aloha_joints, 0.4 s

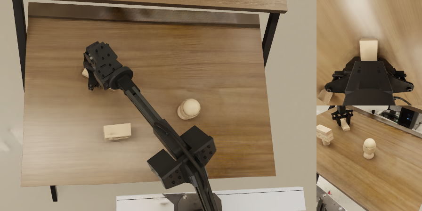R joints 32 44 -24 1 69 -29, 381 228 17, 1 -1 -100, 87 -50 1, 32. Camera 157 245 777, 18 -20 -96, -7 -98 19
[0.566, 0.770, -0.415, 0.016, 1.205, -0.509, 0.64]

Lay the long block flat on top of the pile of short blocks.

[0.565, 0.739, -0.436, 0.015, 1.253, -0.515, 0.45]
